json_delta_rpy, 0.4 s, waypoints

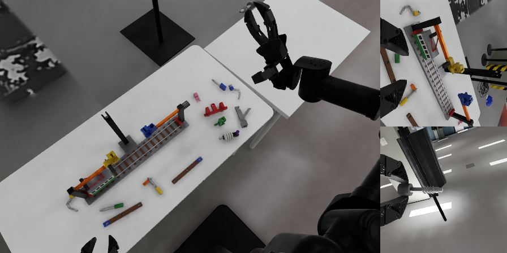R 562 -573 520, 83 -8 55, -55 -27 79, 21. L 394 227 270, 67 -49 -56, -59 -81 1, 38. Camera 242 6 1053, 28 -27 -92, -69 -72 0

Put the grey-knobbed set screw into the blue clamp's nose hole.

{"right": {"position": {"x": -17.7, "y": 19.1, "z": -86.8}, "rotation": {"roll": -28.4, "pitch": 5.0, "yaw": -3.3}, "grip": 0.00}, "left": {"position": {"x": 0.2, "y": -0.2, "z": 0.1}}}
